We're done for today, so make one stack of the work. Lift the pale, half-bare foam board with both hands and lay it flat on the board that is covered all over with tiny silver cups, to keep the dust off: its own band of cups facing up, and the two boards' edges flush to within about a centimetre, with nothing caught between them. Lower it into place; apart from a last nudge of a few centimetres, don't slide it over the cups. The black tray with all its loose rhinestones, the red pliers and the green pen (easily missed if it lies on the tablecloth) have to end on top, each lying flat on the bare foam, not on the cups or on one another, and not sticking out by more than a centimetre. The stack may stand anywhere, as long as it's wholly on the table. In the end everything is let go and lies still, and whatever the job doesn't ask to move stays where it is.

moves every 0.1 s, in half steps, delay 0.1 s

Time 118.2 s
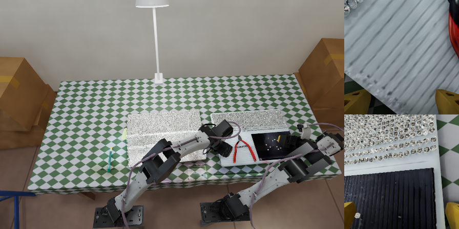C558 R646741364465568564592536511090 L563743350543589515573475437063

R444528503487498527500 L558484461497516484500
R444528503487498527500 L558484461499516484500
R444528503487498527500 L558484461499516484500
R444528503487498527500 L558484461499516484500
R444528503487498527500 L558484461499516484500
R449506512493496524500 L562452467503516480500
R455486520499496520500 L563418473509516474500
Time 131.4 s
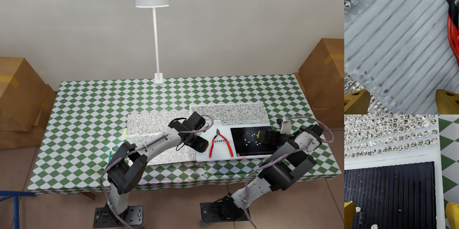C558 R615726362465571562593537510091 L531726349542589520575479438064

R363456510515486531500 L522452453501532472500
R359452510517486533500 L520450457503532470500
R353454509517486533500 L514452457503532470500
R362456508514484535500 L524454453501532472500
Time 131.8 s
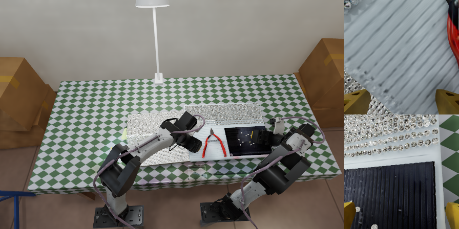C558 R606726361466571562593536510091 L523726349542588521575479438064

R358456505514484535500 L522454457501532470500
R354458501516484535500 L514458455501532472500
R362458502514482535500 L522460453499532472500
R360456500514482535500 L518458459501530472500
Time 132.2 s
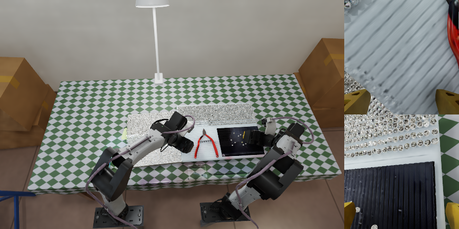C558 R597726361466571562593536510091 L514726349541589521576479438064

R352458497514480535500 L512462457501532470500
R336460492512478535500 L496464454499532470500
R360460496512480537500 L518462459501532472500
R360460492512480537500 L522462459501532470500
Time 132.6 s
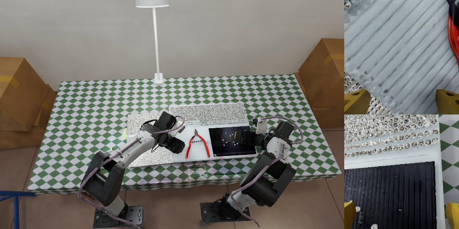C558 R587725361465571562593535512091 L504726348541588521576479439064

R354464487510478537500 L516466459501534470500
R337464482510476537500 L500468458499532470500
R359462485510476537500 L522464461501532470500
R359464481508476538500 L524464461503534468500
